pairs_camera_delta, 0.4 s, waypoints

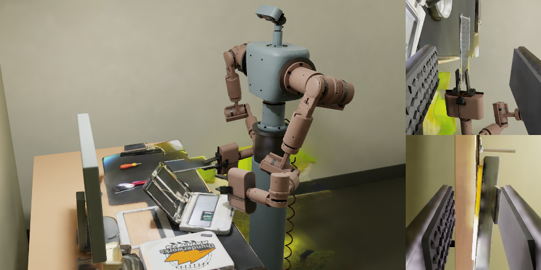R 12 146 2141, -83 20 -53, 0 -94 -35, 25. L 63 181 1695, -56 -12 82, -6 -98 -18, 43. Camera 873, 0 -94 -34

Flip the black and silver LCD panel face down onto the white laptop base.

R: position x=-17 y=+3 z=-11 rotation rx=-0.1 ry=+0.1 rz=+0.1 grip=-1 | L: position x=+7 y=-8 z=+18 rotation rx=+6.7 ry=-2.4 rz=+1.5 grip=-1
